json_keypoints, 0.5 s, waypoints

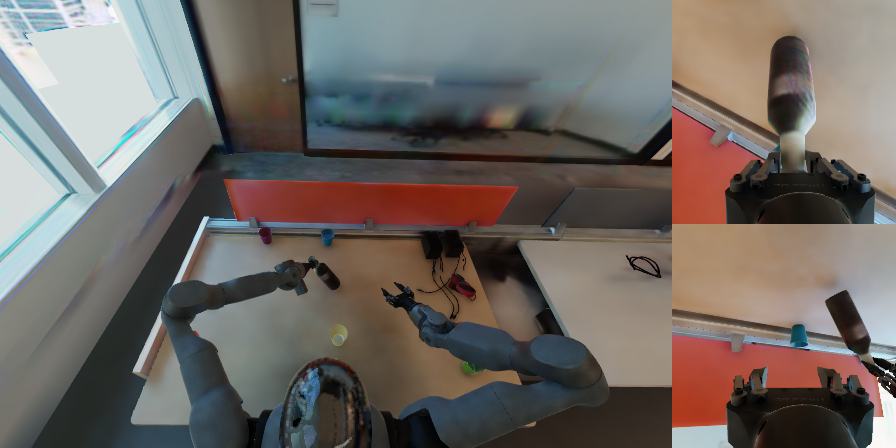R 518 -245 287, 80 37 -47, -42 91 1, 61. L 680 77 212, 68 -29 -67, -11 87 -48, 29. Camera -58 -3 1307, 67 -1 -74, 1 -100 3
{"right": {"points": [422.1, -289.4, 342.9, 535.1, -281.5, 286.1, 501.3, -207.8, 287.1]}, "left": {"points": [598.1, 111.7, 292.3, 677.1, 98.2, 199.7, 682.4, 55.7, 223.4]}}

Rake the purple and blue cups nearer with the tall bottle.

{"right": {"points": [422.1, -289.5, 342.8, 535.2, -281.9, 286.1, 501.1, -207.4, 287.2]}, "left": {"points": [637.3, 179.0, 268.5, 717.4, 155.3, 181.8, 726.9, 144.6, 195.8]}}
